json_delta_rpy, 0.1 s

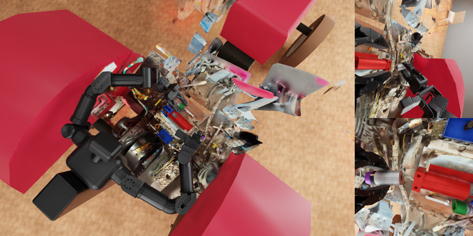R 489 -356 228, 40 -6 -92, 90 23 37, 39. L 544 -154 350, -6 -84 -54, -98 -6 19, 57. Camera 324 -289 1586, 12 10 -99, 66 -76 0

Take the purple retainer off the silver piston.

{"right": {"position": {"x": 1.0, "y": 1.5, "z": 5.1}, "rotation": {"roll": -1.8, "pitch": -1.4, "yaw": 3.2}, "grip": 0.27}, "left": {"position": {"x": 0.0, "y": 3.7, "z": -1.2}, "rotation": {"roll": 0.5, "pitch": -3.2, "yaw": -2.1}, "grip": 0.56}}
